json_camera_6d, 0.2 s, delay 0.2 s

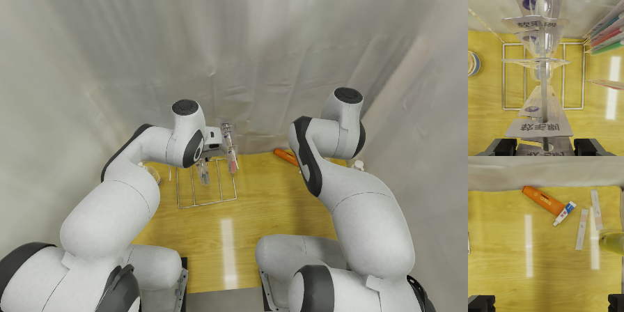R 287 -13 891, 1 49 87, 100 -7 3, 78. L -122 13 925, 2 51 86, 99 -15 7, 41. Camera 1126, -1 -48 -88
{"right": {"position": [0.287, -0.013, 0.891], "rotation": [-0.078, -0.867, 0.493, 0.997, -0.074, 0.029], "gripper": 0.078}, "left": {"position": [-0.122, 0.013, 0.925], "rotation": [-0.160, -0.850, 0.501, 0.987, -0.146, 0.067], "gripper": 0.041}}

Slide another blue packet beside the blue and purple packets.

{"right": {"position": [0.287, -0.012, 0.891], "rotation": [-0.080, -0.867, 0.492, 0.997, -0.075, 0.030], "gripper": 0.078}, "left": {"position": [-0.123, 0.016, 0.921], "rotation": [-0.162, -0.857, 0.489, 0.987, -0.145, 0.073], "gripper": 0.073}}
